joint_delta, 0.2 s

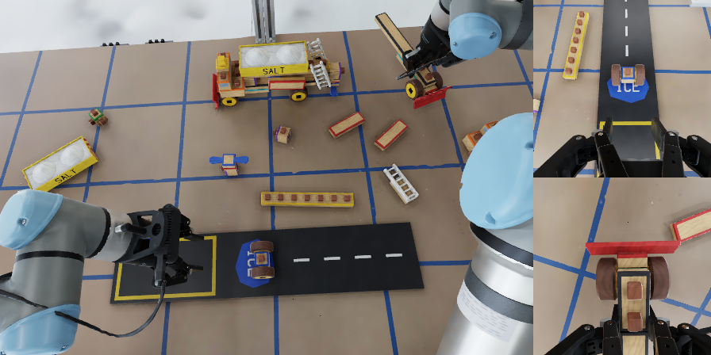R joints 78 -47 67 -116 -87 -212, 792 -393 82, 7 3 -100, -35 94 0, 32. L joints -84 -73 -138 -61 62 95, 330 143 142, 1 -48 -88, -100 -1 0, 54. Camera 197 -27 807, 40 4 -92, -3 -100 -6

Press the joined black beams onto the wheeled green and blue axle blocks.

R503491513495497492468 L500500500500500500501
